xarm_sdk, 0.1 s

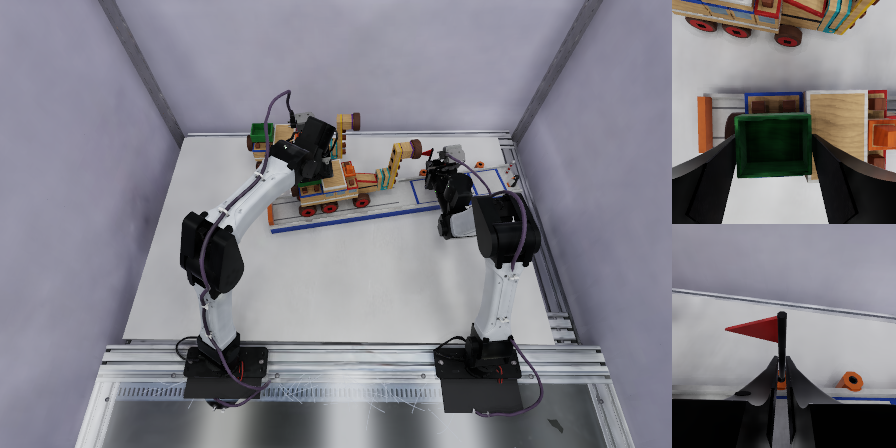R 545 -240 106, 99 17 0, 17 -99 0, 5. L 444 109 193, 69 11 -71, 18 -98 2, 67. Camera -173 15 960, 51 2 -86, 1 -100 -2
right.set_servo_cartesian([544.8, -240.1, 105.8, 78.2, -89.7, 111.3])
right.set_gripper_position(55)
left.set_servo_cartesian([444.4, 108.5, 192.6, 178.0, -44.7, 11.8])
left.set_gripper_position(682)

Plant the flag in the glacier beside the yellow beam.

right.set_servo_cartesian([552.2, -238.8, 95.6, 171.6, -88.6, 17.5])
right.set_gripper_position(0)
left.set_servo_cartesian([444.5, 108.7, 192.8, 178.0, -44.7, 11.8])
left.set_gripper_position(677)
